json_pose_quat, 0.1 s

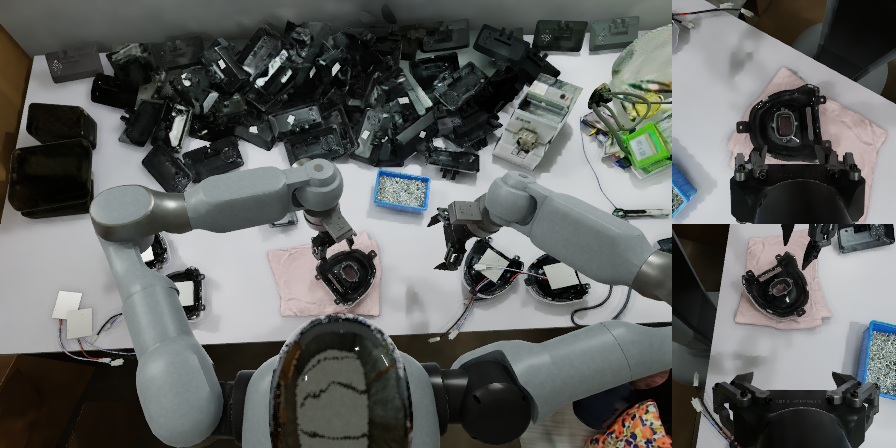R 336 -231 149, -1 37 -93, 100 3 0, 102. L 336 -13 118, -20 -15 -97, -52 85 -3, 65. Camera 0 0 1283, 34 -1 -94, -4 -100 -1
{"right": {"position": [0.336, -0.231, 0.149], "rotation": [0.136, -0.683, -0.706, -0.132], "gripper": 0.102}, "left": {"position": [0.336, -0.013, 0.118], "rotation": [0.115, 0.269, -0.955, 0.046], "gripper": 0.065}}

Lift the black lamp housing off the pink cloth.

{"left": {"position": [0.331, -0.020, 0.119], "rotation": [0.121, 0.273, -0.953, 0.043]}}
